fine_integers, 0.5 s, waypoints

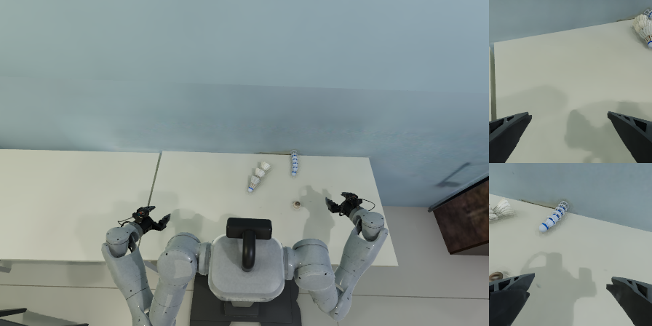R 362 -415 133, 76 28 -58, 36 -93 2, 79. L 249 395 117, 73 -33 -59, -39 -92 3, 79. Camera -156 17 1245, 52 1 -85, 5 -100 2
36159,-41540,13316,-26193,-5009,-13534,7880,24894,39505,11681,25849,-5086,12929,7880

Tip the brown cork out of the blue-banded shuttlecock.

36159,-41540,13316,-26193,-5009,-13534,7880,29284,36615,10908,25135,-4855,13693,7880
